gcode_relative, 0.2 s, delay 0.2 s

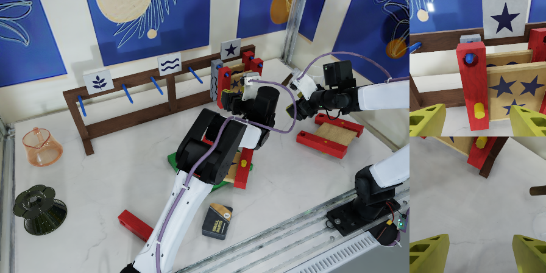R 361 -320 109, 79 9 -61, 36 -87 33, 56. L 458 -147 142, 100 -4 -5, -5 -99 -9, 57. Camera -200 257 693, 65 -29 -70, -41 -91 0

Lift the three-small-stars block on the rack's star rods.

T1 G91 G1 X0.0 Y0.0 Z0.0 A0.0 B0.0 C0.0 S57.0
T2 G91 G1 X-0.3 Y0.7 Z0.3 A0.0 B0.0 C0.0 S56.7
